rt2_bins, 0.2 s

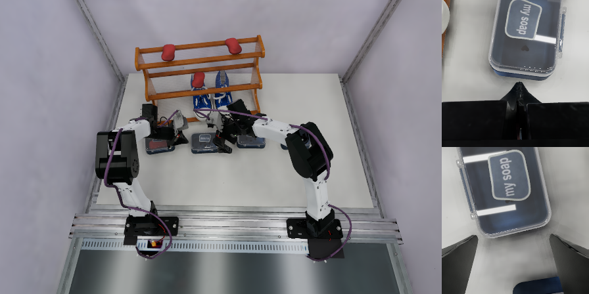R 355 49 35, 10 70 -71, 99 -16 -1, 93. L 350 197 43, 19 -82 -53, -97 -24 2, 0. Camera -163 29 960, 47 2 -88, 2 -100 -1

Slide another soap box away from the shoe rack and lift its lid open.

0 124 135 128 128 130 144 1 127 127 123 129 129 128 255
